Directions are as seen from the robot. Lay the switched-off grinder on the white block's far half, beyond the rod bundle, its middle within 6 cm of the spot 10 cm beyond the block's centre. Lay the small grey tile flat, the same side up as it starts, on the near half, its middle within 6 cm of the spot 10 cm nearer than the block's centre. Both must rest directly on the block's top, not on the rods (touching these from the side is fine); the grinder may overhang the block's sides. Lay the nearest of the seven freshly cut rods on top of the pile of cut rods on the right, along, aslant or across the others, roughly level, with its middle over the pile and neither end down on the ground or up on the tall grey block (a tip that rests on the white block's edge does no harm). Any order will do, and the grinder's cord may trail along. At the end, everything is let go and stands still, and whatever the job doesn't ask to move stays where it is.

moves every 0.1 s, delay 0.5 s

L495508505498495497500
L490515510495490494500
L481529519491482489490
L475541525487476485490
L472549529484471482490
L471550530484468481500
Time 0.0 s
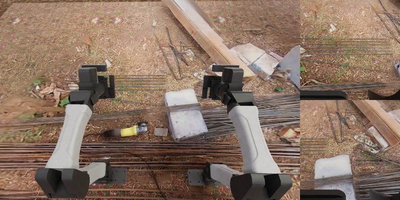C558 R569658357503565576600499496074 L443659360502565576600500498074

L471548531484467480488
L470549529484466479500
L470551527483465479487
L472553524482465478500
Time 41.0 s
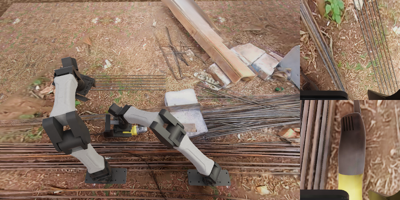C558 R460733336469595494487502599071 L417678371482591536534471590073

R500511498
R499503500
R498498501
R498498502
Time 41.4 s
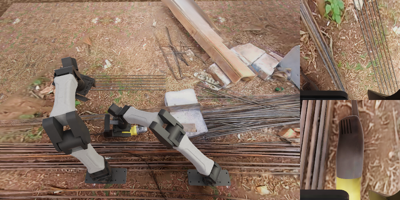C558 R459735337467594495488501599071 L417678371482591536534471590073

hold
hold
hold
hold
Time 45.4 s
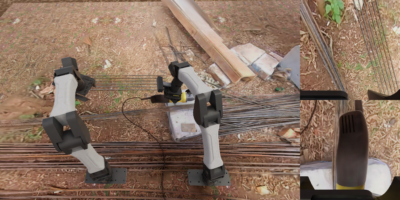C558 R534704377472596494497506600046 L417678371482591536534471590073

R493477506506495505490
R489472504508496505490
R489470504508497505490
R490472504509498505490
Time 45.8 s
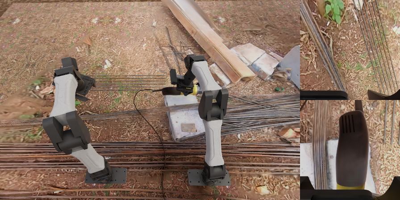C558 R551705389470595498498502600046 L417678371482591536534471590073

R491472504509498505490
R491473505509498504490
R492470506509498504490
R492475504508498504490
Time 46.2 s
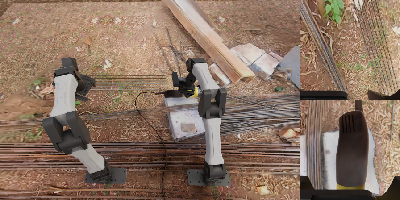C558 R553712389470595493496506600046 L417678371482591536534471590073

R493481503507498504490
R493486503506498504490
R493491502505498504490
R493497501504498504490
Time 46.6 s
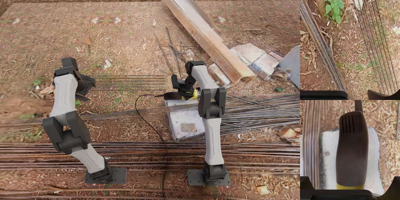C558 R553716388469595491495508600046 L417678371482591536534471590073

R493501500503498504490
R493501500502498504490
R493501500502498503490
R493501500502498503490
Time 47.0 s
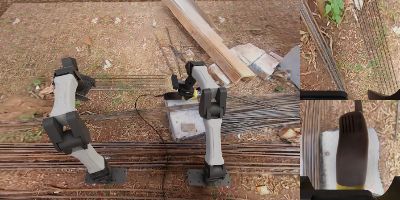C558 R553716388469595493495506600046 L417678371482591536534471590073

R493501500502498503490
R493501500501498503490
R493501500501498503490
R493501500501498503490
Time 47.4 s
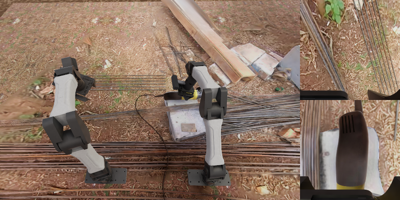C558 R553716388469595494495505600046 L417678371482591536534471590073

R493501500501498503490
R494501500501498503490
R494501500500498503490
R494501500500498503490
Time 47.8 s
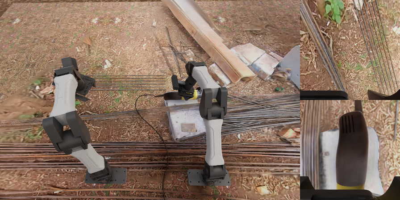C558 R553716388469595495495504600046 L417678371482591536534471590073

R494501500500498503490
R494501500500498503530
R494501500500499503530
R494501500500499503528
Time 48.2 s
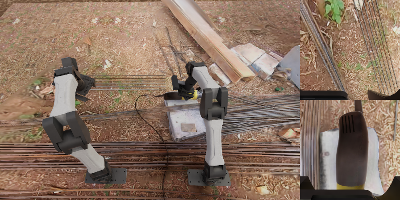C558 R553716388469595495495503600046 L417678371482591536534471590073

R503501498498502498509
R511501497498503495500
R513501497498504494500
R512501497498504494500
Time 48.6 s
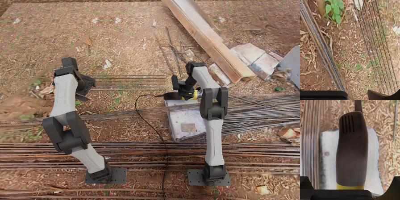C558 R552716388467594496494502600056 L417678371482591536534471590073

R515489497498503495500
R517477498499502497500
R521456493502502499500
R526442489505501500500
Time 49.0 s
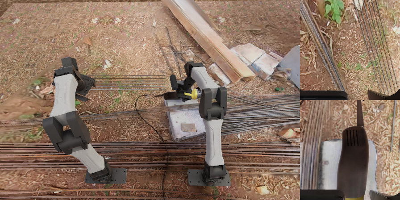C558 R548716389462592496491500600075 L417678371482591536534471590073

R526436467508499502500
R523430450512498505500
R517436444513497506500
R512444454515496508500
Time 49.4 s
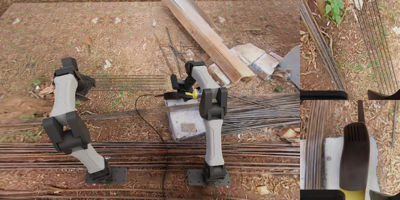C558 R550714388465594495492502600075 L417678371482591536534471590073

R506461473514496507500
R503473481511496506500
R499484493509497505500
R497489499507497504500
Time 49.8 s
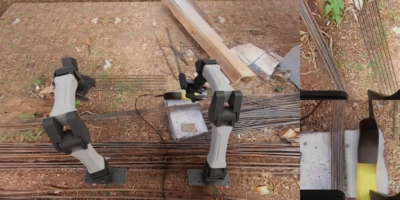C558 R559699375464593498495500600075 L417678371482591536534471590073

R497490504506498503500
R498489505506498502500
R498490504506499502500
R498490504506499502500
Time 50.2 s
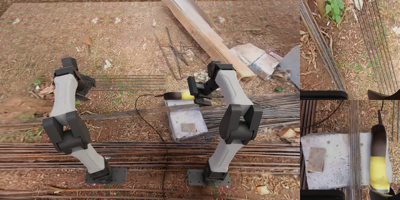C558 R563687363459591505493492599075 L417678371482591536534471590073

R499490503505499502500
R499492502503499501500
R500496500
R500499500
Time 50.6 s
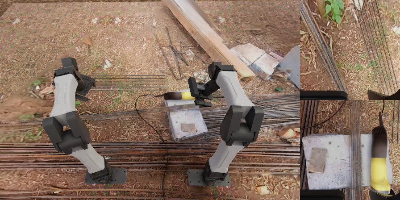C558 R562687363458591505492490599075 L417678371482591536534471590073

hold
hold
hold
hold
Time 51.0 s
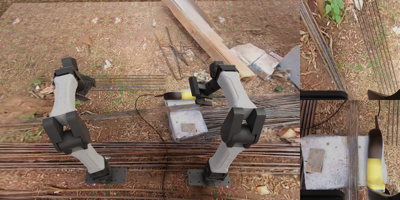C558 R562685363457590509492486599075 L417678371482591536534471590073

hold
hold
hold
hold
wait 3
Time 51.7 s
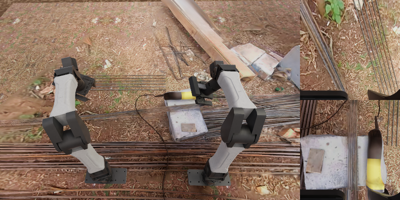C558 R562685364456590509491486599075 L417678371482591536534471590073

done
